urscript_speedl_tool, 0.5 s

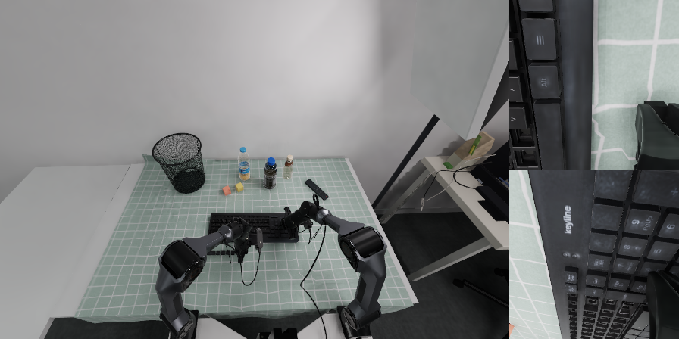R 122 879 431, -42 90 11, 9 17 -98, 0. L -58 895 328, -2 100 -2, 0 -2 -100, 13. Camera 918, 0 74 67, 100 0 0

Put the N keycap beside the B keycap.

speedl(in_tool([0.000, 0.000, 0.000, 0.00, 0.00, 0.00]), a=5) # right
rq_move(255) # right
speedl(in_tool([0.000, -0.010, -0.035, 0.00, -0.01, 0.01]), a=5) # left
rq_move(191) # left
